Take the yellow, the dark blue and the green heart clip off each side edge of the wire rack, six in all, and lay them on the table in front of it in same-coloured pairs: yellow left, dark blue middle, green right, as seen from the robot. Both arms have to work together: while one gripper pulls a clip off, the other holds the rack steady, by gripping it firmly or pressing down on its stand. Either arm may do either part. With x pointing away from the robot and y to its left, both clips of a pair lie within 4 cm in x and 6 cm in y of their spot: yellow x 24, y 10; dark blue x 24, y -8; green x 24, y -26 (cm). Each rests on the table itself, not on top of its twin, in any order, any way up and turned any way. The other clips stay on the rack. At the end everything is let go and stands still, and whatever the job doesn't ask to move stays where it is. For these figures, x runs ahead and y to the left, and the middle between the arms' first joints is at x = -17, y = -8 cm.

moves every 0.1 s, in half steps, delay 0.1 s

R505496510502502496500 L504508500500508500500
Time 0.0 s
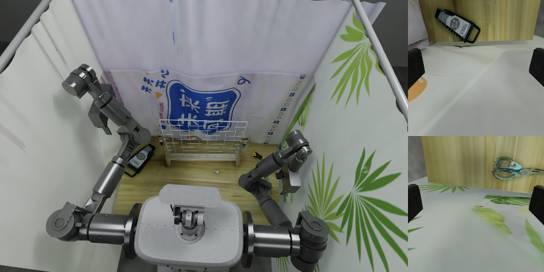C558 R608792361500600498506502600094e561772356 L404734413498600501490501400094e443716385

R516494521505504492500 L506516502500518500500
R526490544511506485500 L518534503500536500500
R533484566514508479500 L528550504500554502500
R531508586514498475500 L537562505500564502500
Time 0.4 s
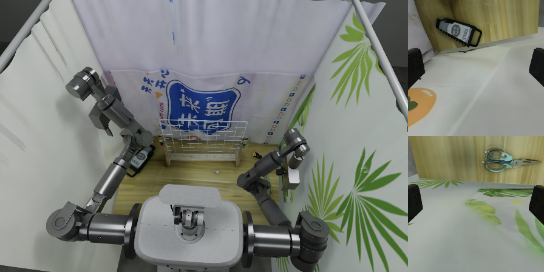C558 R612790370510599504511494599094e559773354 L408740413499600501463501407094e446720383

R526532598514488473500e499554458 L539568505498570500500
R515566589516478475500e509584431 L541570505498572500500
R512592577516472477500 L541568505500572500500
R504606548524478480500 L538568503500574502500e501580482
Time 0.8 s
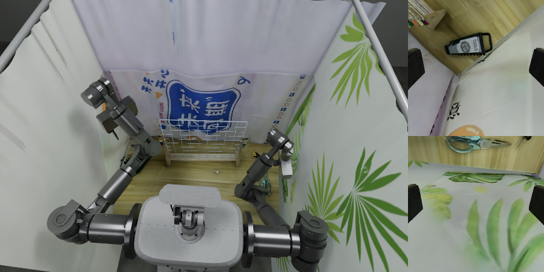C558 R615802391526595520495481598094e557785339 L418754414500600501419501442094e452732377

R498612522533482481500e496614330 L536568501500572504500
R495598486541488481500e506614279 L534566499502572504500
R495580458549494480500 L532564499504572506500
R485554439551500480500 L530562498509572507500
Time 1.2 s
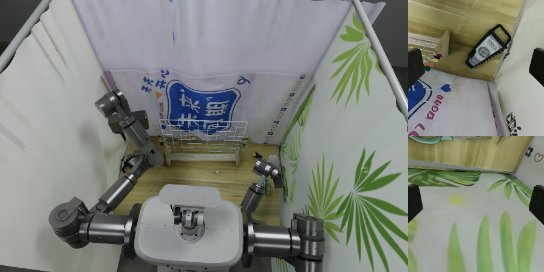C558 R615822391536578551483452586094e554802298 L426768415498600504400499495094e453748372

R480534425550502478500e522504203 L528558496511572509500
R470508422546498470500e532464223 L528558494513570511500
R461492419541496463500 L525554492515570511500
R444474428537494457500 L523552488517570511500e476586456
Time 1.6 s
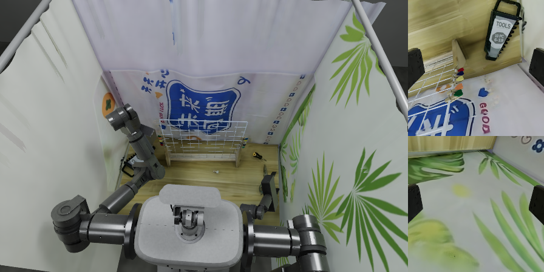C558 R611822376552544573473427563094e557801246 L432780413497599515413490549094e452765363

R430466431528490450500e606474371 L519548488521568510500e464588457
R404444448523482438500e659514405 L513544487523566512500
R390424455520478426500e646520438 L515540487523562512500
R392428481507476431500e576512478 L509528489517542507500e455560469
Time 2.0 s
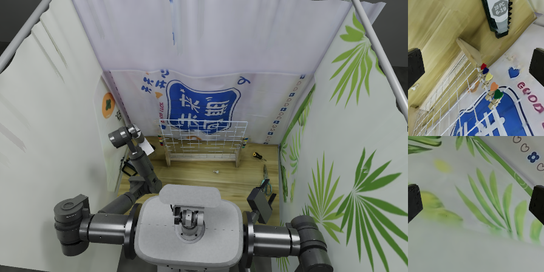C558 R599815366558516580448432551094e564794227 L437788411501595530445475579094e448779355

R406442500497478442500 L503518492510526503500e449544488
R409450515492478446500 L498510498506512504500
R408458527486476449500
R411466541484472453500 Le477508510
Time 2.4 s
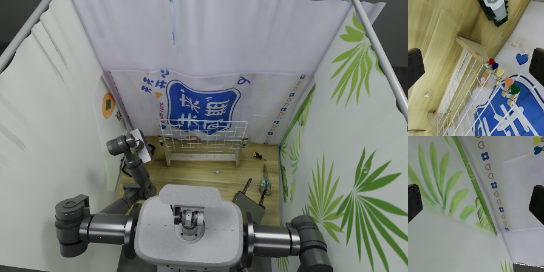C558 R577801368544494590414470541094e573797226 L437791410504593536459468585094e441787351

R416470549484468455500e511512513 Le471508512
R422480558483466457500e514516519
R427488568483462459500
R440500579481458463500
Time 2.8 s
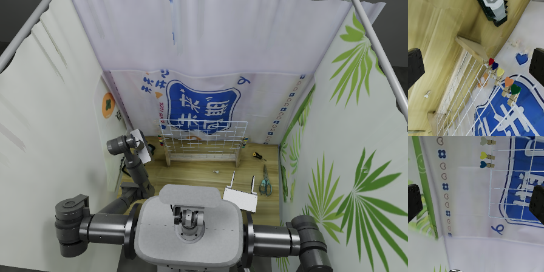C558 R559796382518496598402506518094e570799230 L437791410503593537459468585094e438788352

R453508586479456468500 Le473506512
R483522584480462481500 Le473506514
R511532581481470493500
R544538569483482507500
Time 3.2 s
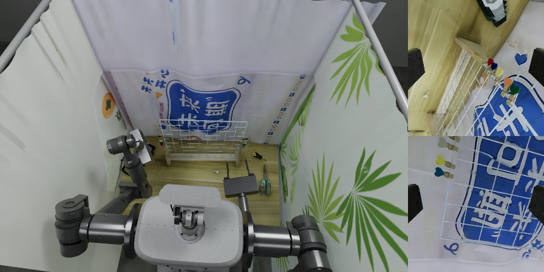C558 R556799399492508599403522491094e561800240 L437791410503593537459467585094e436789353

R569540555484494521500
R571538538488502523500
R568534525492508521500e541526533 Le479502510
R545524514495506514500e549524512 Le479504510
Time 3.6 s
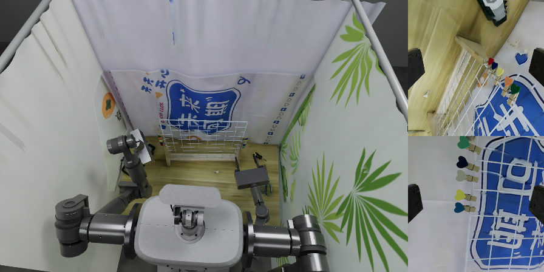C558 R571808410488518598401502488094e557804257 L437791410504593537459468585094e435789353

R527514508496502506500
R508506501
Re514504497
R496502498e516504497
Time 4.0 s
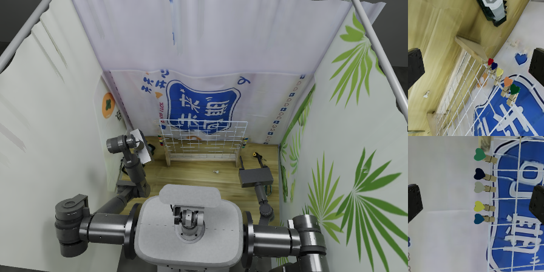C558 R575810411490519598401499490094e561807258 L437791410503593537459467585094e434789354

R496502498
R494502498
R496502498
hold
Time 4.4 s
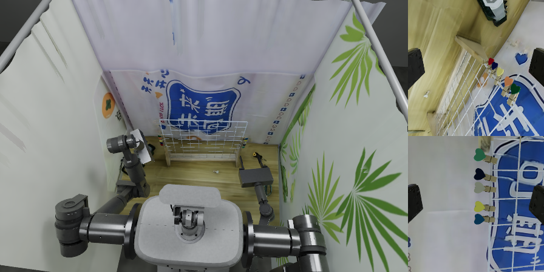C558 R575810411490519598401500490094e562807258 L437791410503593537459467585094e433789354

hold
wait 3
R491502507496496498460 L502506506498504496460
R483504513494494498460 L503514512496508494460
R470506526488490495460e500510548 L506532524491516487460
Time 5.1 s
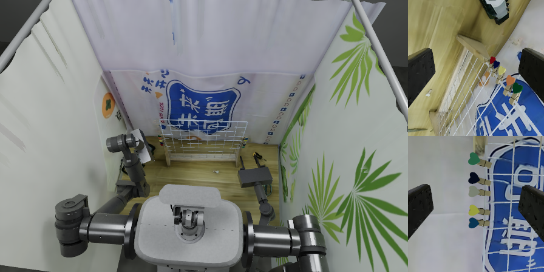C558 R573811412487522597401500486059e562808263 L438792411506593536461470587058e432789355

R453508540479484494467e504514574 L509546535486524481468
R444508553475478492484 L512564547482530473484e461504515
R437510559473476490495 L515576557477536468495e448498526
R448504552481482491500 L509562561482530473500
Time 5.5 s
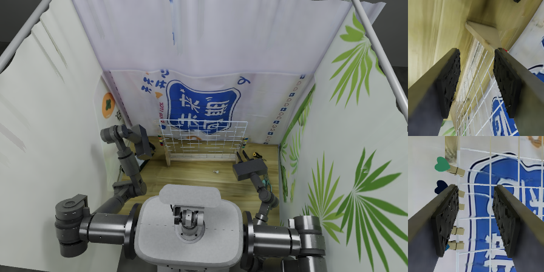C558 R561814422474540588404502471028e562809279 L441806421531593517479489597027e427788358

R462500547488488495500e538510575 L507546564486524479500
R471500544492494499500e549512558 L503526564493514489500
R483500543498496496500 L497506564
R489498535 L510500545502500494500
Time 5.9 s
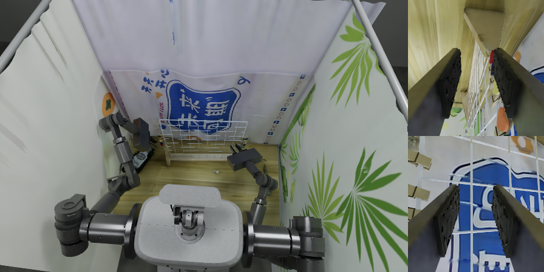C558 R554814432470546583406501466027e566810294 L442812434542591508489496599027e421784365

R490498525 L526498522501500490500
R495500512500500500473e533508511 L527500510499500492500
R498498504500500500473e543512505 L524500504500500494500
R504500500500500498494 L512500501
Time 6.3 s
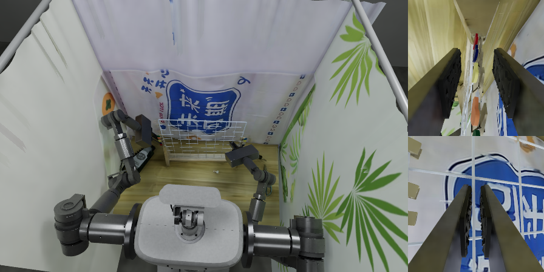C558 R552814435470546583406502465002e568810298 L446812438547588508489497599027e421782367

R504502500 Le492504499
hold
hold
hold
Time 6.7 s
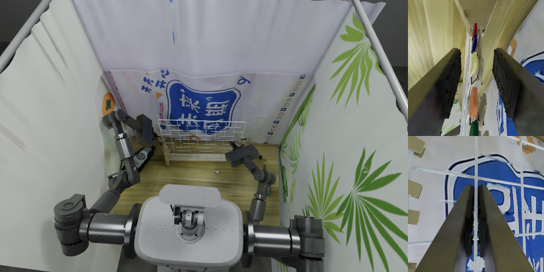C558 R552814435470546583406502465002e570811298 L447812438547588508489497599027e421782367

hold
L494502500
L490504501
L490504501
L490504499
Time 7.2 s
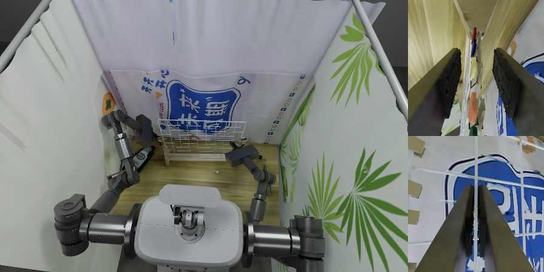C558 R552814435470546583406502465002e570811298 L446812438547588508489497599027e420783367

L494502498502500500473
L498500500502500500473
L500500500500500500493
hold
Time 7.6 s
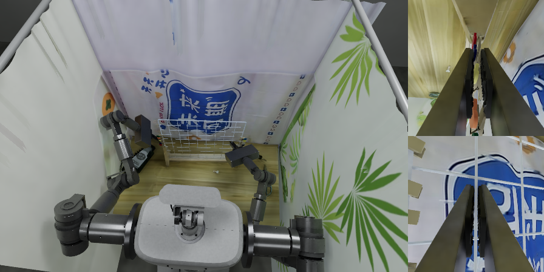C558 R552814435470546583406502465002e570811298 L445813438547588509489496599005e420783366

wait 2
L494498500
L488496499498500504496
L484494497499500508496
L480492498499500510496
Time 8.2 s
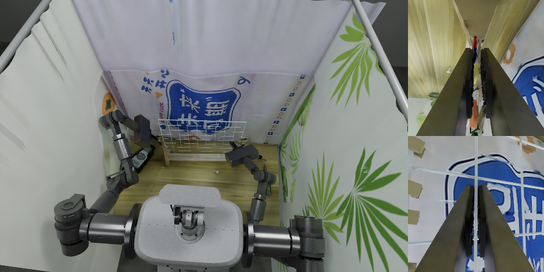C558 R552814435470546583406502465002e570811298 L443812438545589508489496599005e419783367

L482492497499500508496
L486494499500500506496
L492496501
hold
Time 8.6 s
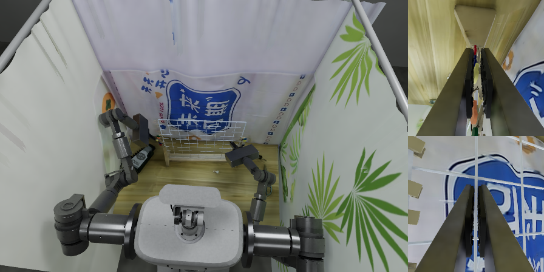C558 R552814435470546583406502465002e570811298 L440811437541591508489496599005e418782368

hold
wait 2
L501502486
L504502472
L507506441
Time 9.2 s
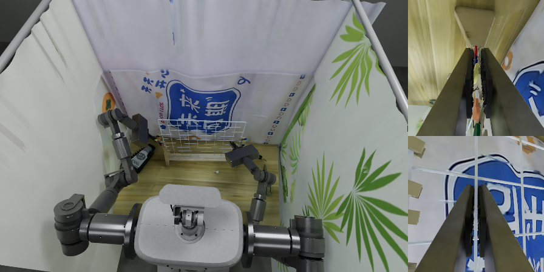C558 R552814435470546583406502465002e570811298 L439811435540591509489495599005e419784365

L509508417
L515536407496504502496
L516558404496508502496
L516592424496514502496
